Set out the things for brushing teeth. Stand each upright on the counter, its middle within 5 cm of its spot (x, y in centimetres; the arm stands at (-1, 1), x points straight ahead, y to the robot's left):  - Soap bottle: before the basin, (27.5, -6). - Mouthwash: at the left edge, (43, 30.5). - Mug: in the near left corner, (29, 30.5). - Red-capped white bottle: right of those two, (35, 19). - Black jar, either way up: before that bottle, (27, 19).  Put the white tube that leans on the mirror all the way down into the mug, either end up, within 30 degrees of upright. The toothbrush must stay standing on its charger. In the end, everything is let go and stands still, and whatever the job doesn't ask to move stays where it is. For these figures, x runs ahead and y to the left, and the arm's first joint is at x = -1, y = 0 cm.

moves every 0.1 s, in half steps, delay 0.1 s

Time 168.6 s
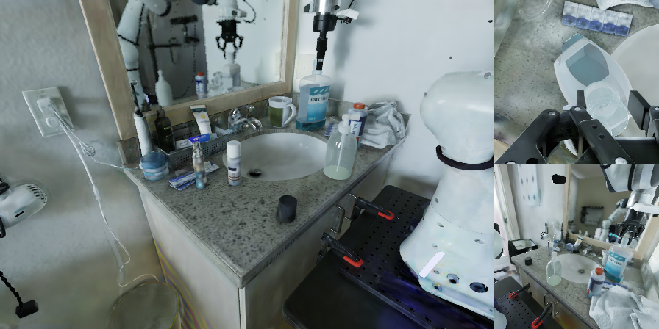C530 R565538491501600499475499403039e619467384

R493508504501504504462
R494508499500502502468
R494508499498500502468
R496508499498500502468
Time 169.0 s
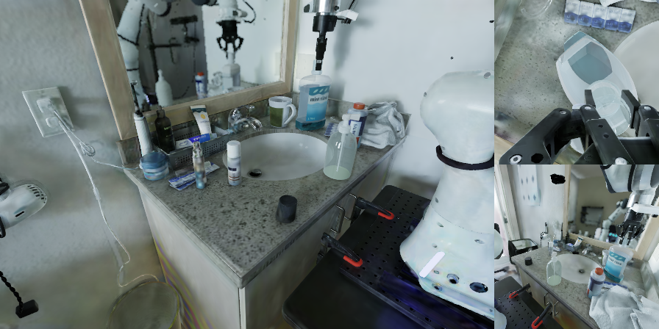C530 R565538492501600500473500404033e619467384

R496508499
R496508499
R496508499
R496508499
R496488499
R496466499
R496446499
R496424499
R500428498
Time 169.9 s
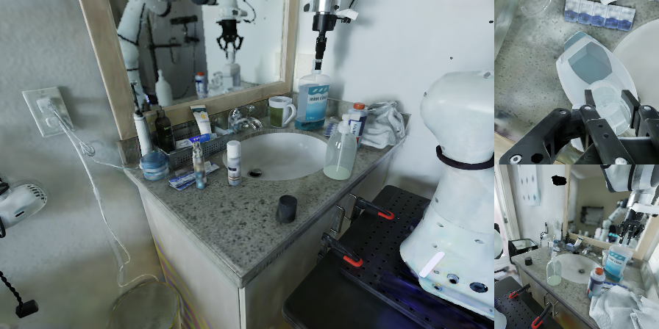C530 R565537492500600500473500404033e620467384

R500442498
R499458496
R499468496
R499470494
